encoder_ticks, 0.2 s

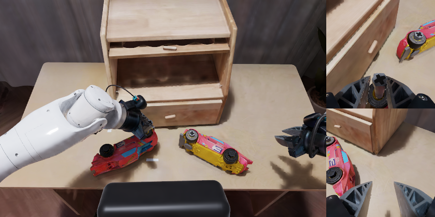R joints -73 27 35 -115 82 -1 23, 362 -373 191, 58 41 -71, 57 -82 -1, 32. L joints 36 -39 -21 -110 -59 51 -10, 437 36 151, 32 -53 -78, -86 -50 -1, 20. Camera -4 2 853, 58 -2 -81, -2 -100 1
1223,2359,2449,742,2984,2038,2314,32,2452,1605,1808,801,1377,2629,1934,20

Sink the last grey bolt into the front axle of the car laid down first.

1223,2359,2449,742,2984,2038,2314,32,2451,1605,1819,807,1377,2622,1937,0
